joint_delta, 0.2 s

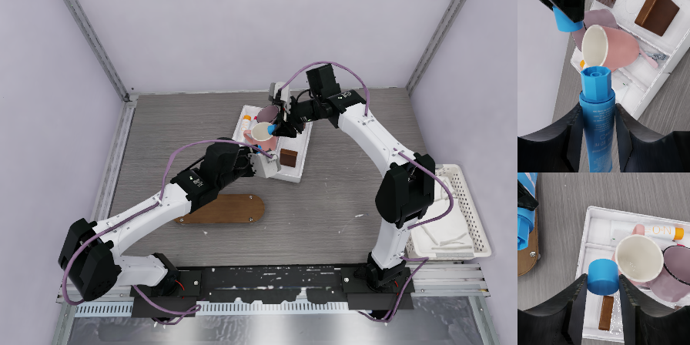R joints 23 106 99 -39 -46 -43, 392 -23 231, 16 85 -50, 99 -13 9, 27. L joints -44 73 53 -6 -6 51, 317 55 217, 71 -56 -44, -64 -25 -72, 29. Camera -174 14 960, 50 2 -87, -1 -100 -3

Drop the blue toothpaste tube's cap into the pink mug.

R531602652463626634473 L512533596288582445471
